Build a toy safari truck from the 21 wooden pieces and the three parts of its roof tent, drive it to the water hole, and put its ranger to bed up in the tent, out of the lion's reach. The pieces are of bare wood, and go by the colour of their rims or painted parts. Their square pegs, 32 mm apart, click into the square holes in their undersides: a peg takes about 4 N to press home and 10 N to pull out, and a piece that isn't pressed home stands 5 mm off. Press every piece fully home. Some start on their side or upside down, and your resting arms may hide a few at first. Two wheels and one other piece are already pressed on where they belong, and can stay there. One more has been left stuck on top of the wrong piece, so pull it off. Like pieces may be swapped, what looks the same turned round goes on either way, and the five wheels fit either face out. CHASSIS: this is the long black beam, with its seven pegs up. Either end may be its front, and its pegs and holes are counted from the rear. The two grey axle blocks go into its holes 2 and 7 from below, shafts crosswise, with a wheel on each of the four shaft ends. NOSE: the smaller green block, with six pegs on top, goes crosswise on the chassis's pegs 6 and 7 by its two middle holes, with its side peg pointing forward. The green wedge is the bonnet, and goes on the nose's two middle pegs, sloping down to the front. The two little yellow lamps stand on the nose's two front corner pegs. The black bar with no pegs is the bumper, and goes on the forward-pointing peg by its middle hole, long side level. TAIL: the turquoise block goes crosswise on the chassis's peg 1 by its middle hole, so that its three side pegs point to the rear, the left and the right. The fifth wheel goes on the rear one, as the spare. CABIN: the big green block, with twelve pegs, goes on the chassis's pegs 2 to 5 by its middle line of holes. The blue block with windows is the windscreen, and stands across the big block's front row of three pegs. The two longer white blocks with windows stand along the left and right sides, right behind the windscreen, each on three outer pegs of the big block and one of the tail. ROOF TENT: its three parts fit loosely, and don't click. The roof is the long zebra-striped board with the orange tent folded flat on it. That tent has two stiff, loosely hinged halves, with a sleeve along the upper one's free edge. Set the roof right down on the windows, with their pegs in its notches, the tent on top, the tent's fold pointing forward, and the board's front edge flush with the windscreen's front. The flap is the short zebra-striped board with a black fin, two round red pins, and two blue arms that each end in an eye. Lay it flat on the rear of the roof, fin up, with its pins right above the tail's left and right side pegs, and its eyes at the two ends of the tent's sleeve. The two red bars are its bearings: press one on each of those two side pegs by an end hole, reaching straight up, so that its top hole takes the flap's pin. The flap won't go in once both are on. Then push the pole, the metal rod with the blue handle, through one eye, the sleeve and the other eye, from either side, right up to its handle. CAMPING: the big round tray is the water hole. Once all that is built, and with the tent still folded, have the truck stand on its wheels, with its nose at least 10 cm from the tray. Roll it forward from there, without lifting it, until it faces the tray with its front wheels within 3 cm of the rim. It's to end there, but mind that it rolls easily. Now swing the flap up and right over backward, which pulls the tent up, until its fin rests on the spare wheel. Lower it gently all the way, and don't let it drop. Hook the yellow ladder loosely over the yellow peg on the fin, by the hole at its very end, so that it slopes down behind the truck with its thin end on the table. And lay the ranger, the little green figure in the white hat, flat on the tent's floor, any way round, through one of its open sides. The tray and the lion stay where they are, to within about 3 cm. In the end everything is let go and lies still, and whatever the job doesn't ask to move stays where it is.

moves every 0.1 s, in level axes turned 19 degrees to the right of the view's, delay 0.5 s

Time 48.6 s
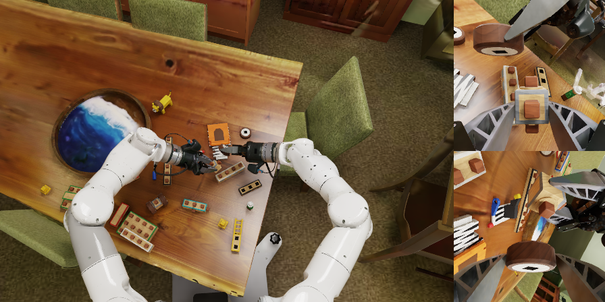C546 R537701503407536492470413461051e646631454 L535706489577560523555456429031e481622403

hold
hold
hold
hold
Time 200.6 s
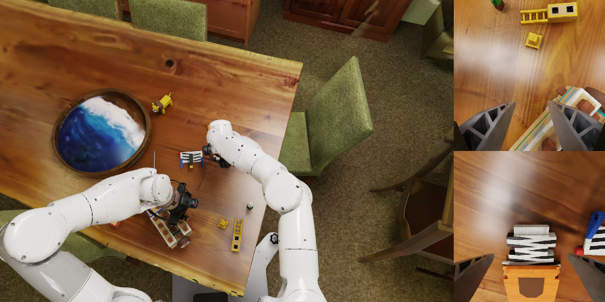C546 R533724513490597523409500458081e601621454 L537707441526596504503503400037e483584388

L509507503
L504503500
hold
hold
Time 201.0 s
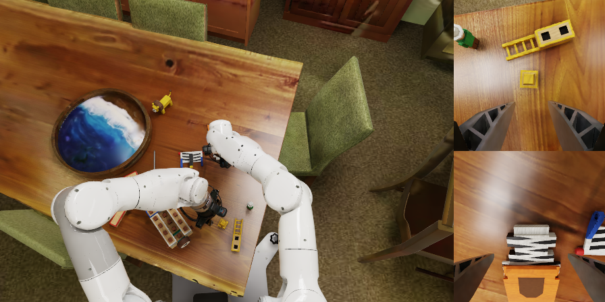C546 R533724513490597523409500458081e601621454 L553717444526597496485500401037e493589404

hold
hold
hold
hold
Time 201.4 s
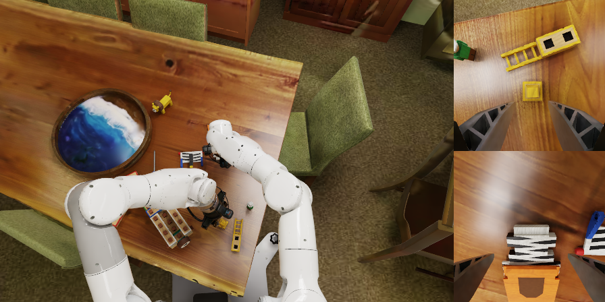C546 R533724513490597523409500458081e601621454 L555719445526597496483500401037e496592408

L502507499
L503515497499501500500
L503523496
L503526499
L502522498
L502516499
L500508500500500501471
L499502499500500501471
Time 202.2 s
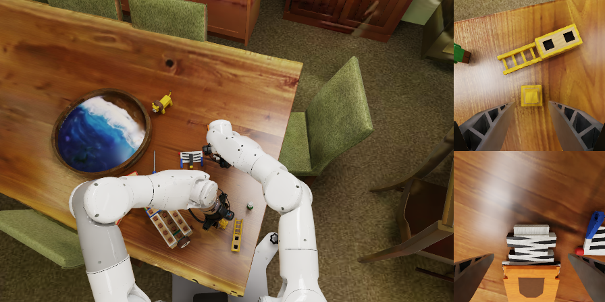C546 R533724513490597523409500458081e601621454 L557725444526596495482500402037e497595410

L499500500500500500484
L499500500500500500490
L499500500500500500490
L498500500500500500490
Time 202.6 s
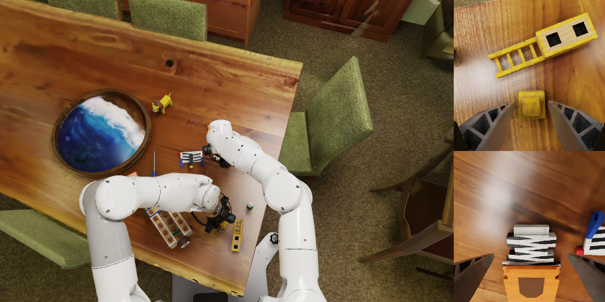C546 R533724513490597523409500458081e601621454 L558731443525597494482499402025e499600413

hold
hold
hold
hold
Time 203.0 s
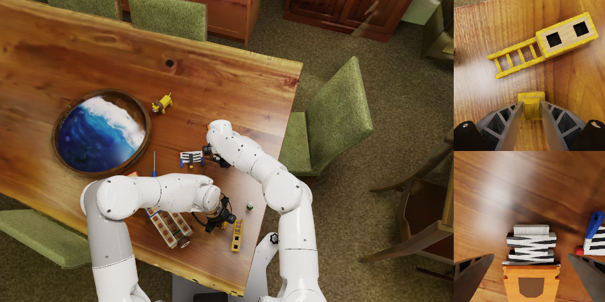C546 R533724513490597523409500458081e601621454 L558731444525597495481499402018e499600413

L500492499
L500485499
L497471501500494501490
L492461501500490501490
L476456505500484501490
L460456506500477502490
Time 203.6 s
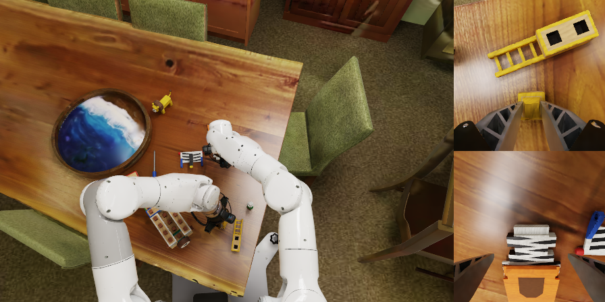C546 R533724513490597523409500458081e601621454 L557730443525597495481499402018e498598411

L450461509500475502490
L447467508500476501490
L442474508500475500490
L441477508500475500490
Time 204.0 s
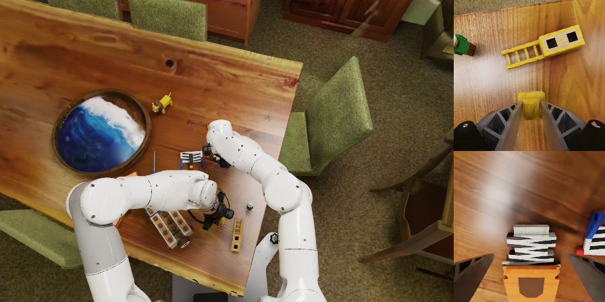C546 R533724513490597523409500458081e601621454 L552716445524597498496499400018e493590404

L438482509500474500490
L437485510501473499490
L437495508502472498490e477513470
L438504507502471498490e479517474
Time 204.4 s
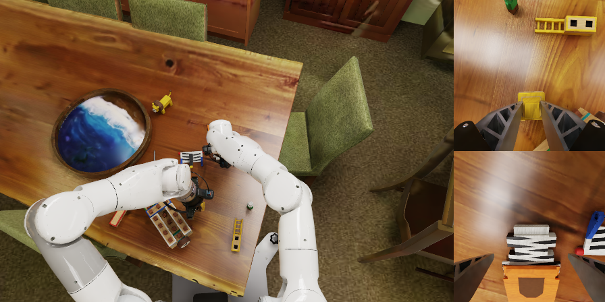C546 R533724513490597523409500458081e601621454 L529701449521598507532500405018e483583388

L458515502501477498490
L476522498501484498490
L490521495500493498490
L496516494
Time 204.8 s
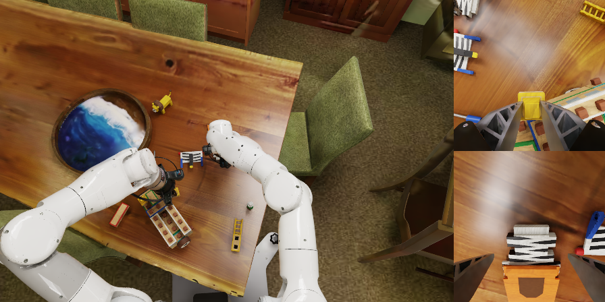C546 R533724513490597523409500458081e601621454 L503695452517597516566500425018e474584376

L498508498
L499503499
hold
hold
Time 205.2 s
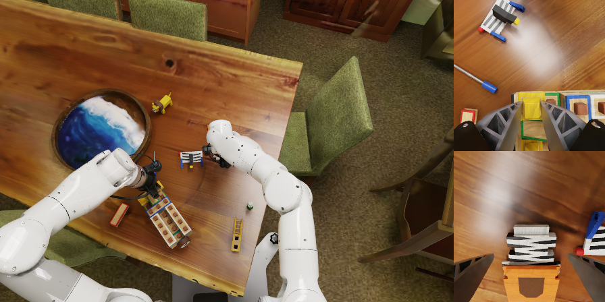C546 R533724513490597523409500458081e601621454 L490703452516597521582499443018e469590370

L499502500499500501490
L497504500
L498503500
hold
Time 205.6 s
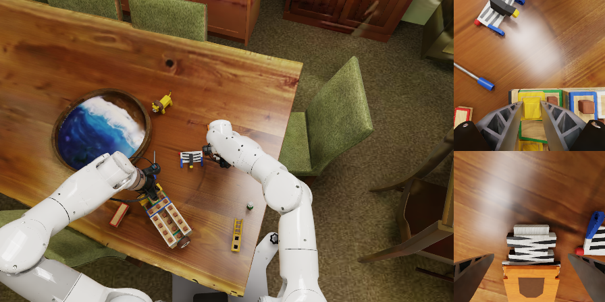C546 R533724513490597523409500458081e601621454 L490704452516597521582499443018e468591370

hold
hold
hold
L499500500
L499501500
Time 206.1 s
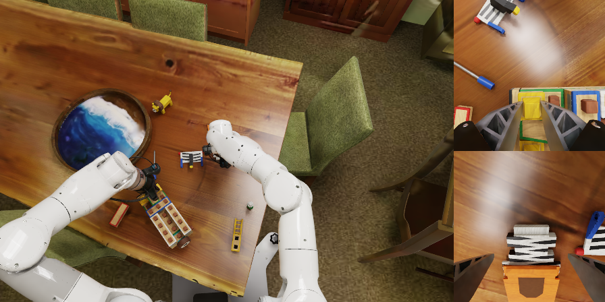C546 R533724513490597523409500458081e601621454 L489705451515597520582499443018e468591371

L499503500
L499505500
L499506500
L500504500
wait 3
L500502499
L500505498
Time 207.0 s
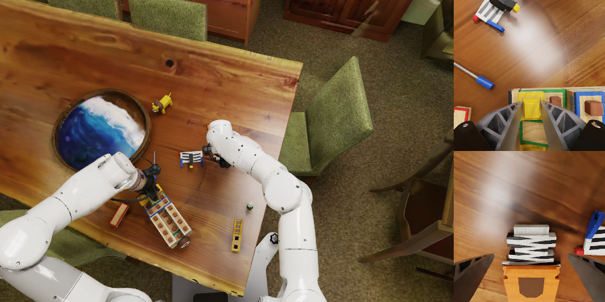C546 R533724513490597523409500458081e601621454 L489707451515597520582499443018e468592372

L500507497499500500490
L500508496
L499506496
L500504497
L500504497
L500503497
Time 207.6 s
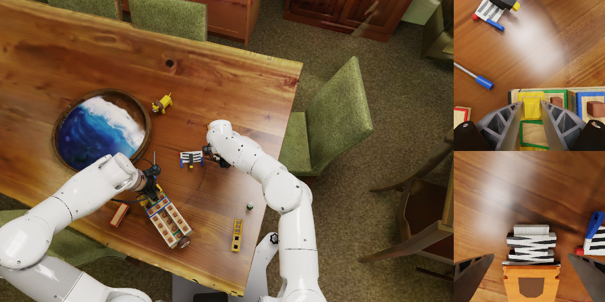C546 R533724513490597523409500458081e601621454 L489709451515597520582499443018e468592372

L500503497
L500503497
L500503497
L500504497
L500502498
L500500500
R499508501501499500500
R498516503502499501500
R499525503
R500527505
R500522504
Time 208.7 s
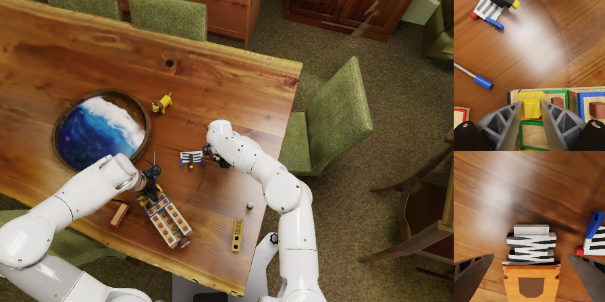C546 R533724513490597523409500458081e601622454 L489709451515597520582499443018e468593372

R501516504
R500508503500501500477
R501503501500500500477
R501500500500500499488
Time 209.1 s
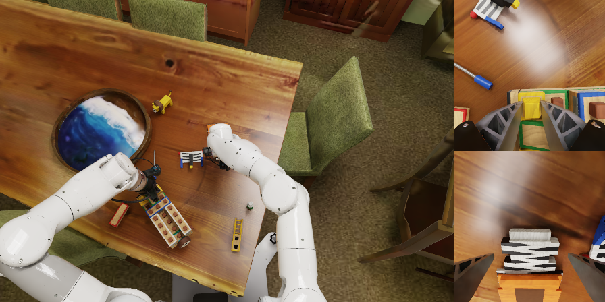C546 R532732514488596524410500457081e599626453 L489709451515597519582499443018e468593373

R501500500500500499489
R501501500500500500489
R501501500500500500489
hold
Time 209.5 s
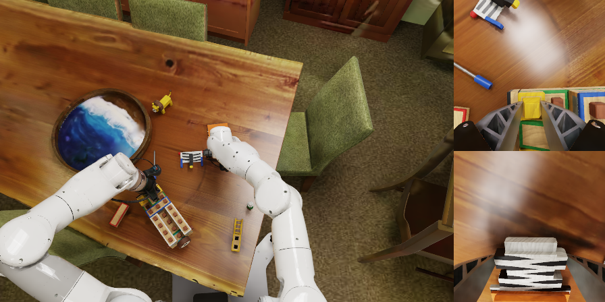C546 R532736515488596525409500458070e597630451 L489709451515597519582499443018e468593373

hold
hold
hold
R501492500
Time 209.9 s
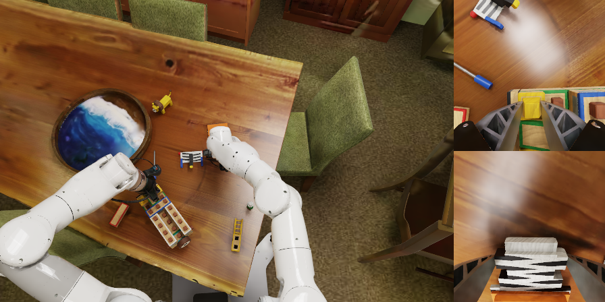C546 R531736515488596524409500458070e597630452 L489709451515597519582499443018e468593373

R501483500
R497467490500497501490
R493458478499494501490
R489457457499491501490 L500500500501500500514
R487461441499489501490 L500500500501500500507
R487466431498489501490e515457498 L499493498
R487468430499489501490e508460494 L498484498
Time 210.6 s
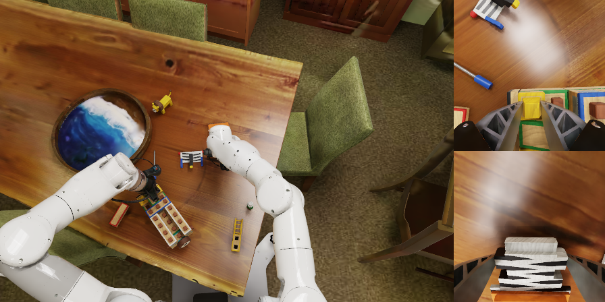C546 R533730513490596525410502457070e600624453 L489709451515597519582499443018e468593373

R492472433500490499490 L497477498502508503500
R491474432499490500490 L498474499504515506500
R488474430499490501490 L502483510506528511500
R489475430500490501490 L507495519507538515500
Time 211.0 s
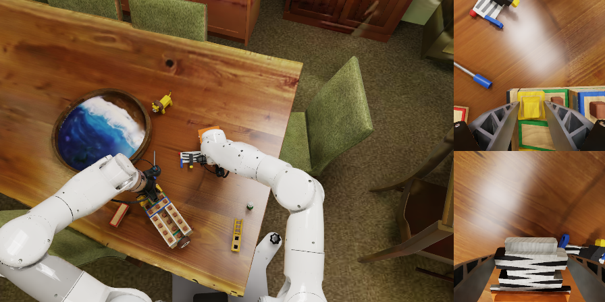C546 R529713489486597521417500444070e608608454 L489708451515597520582499443026e468591371

R489478429500489501490 L510504523506541516507
R489480428500489501490e485474483 L511510526506541517507
R489484428500489501490e480476481 L511513531505540518500
R489487427499488501490 L514514537505541518500
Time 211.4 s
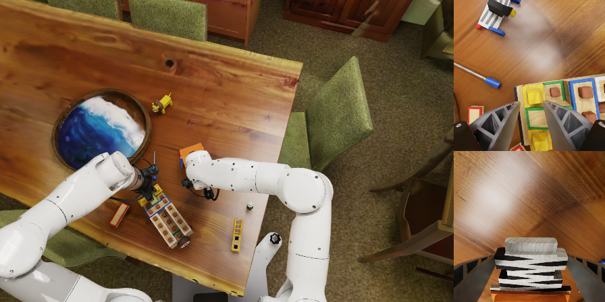C546 R527704465485597519424501435070e609597451 L488700452511597522566510425026e471587371

R490498438499488501490 L516515540504541518500
R494509459500490501500 L514518539502540519500
R500500500500500500500 L500500500500500500500
R500500500500500500500 L500500500500500500500
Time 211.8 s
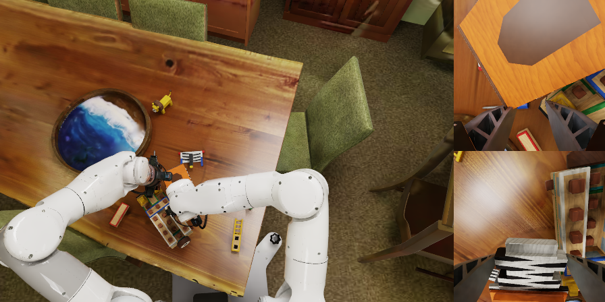C546 R523697438483597518433502426071e604589446 L492704463501596526507526404031e479583383

R496500499 L502503508501510504500
R499502491 L507504505500506502500
R499499498 L499498502
R499499498
